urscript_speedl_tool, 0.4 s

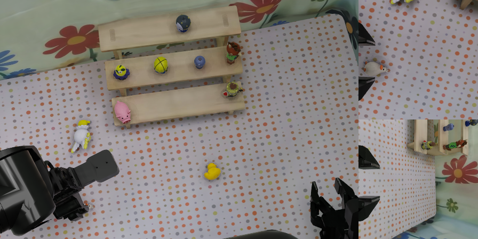R 292 1037 125, -13 58 81, 99 -1 16, 40. L -218 1121 114, 11 99 2, 45 -3 -89, 45. Camera 1196, 0 97 25, 100 0 0

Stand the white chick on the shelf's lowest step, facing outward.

speedl(in_tool([0.000, 0.000, 0.000, 0.00, 0.00, 0.00]), a=5) # right
rq_move(159) # right
speedl(in_tool([-0.028, 0.021, 0.041, -0.01, -0.20, 0.02]), a=5) # left
rq_move(149) # left
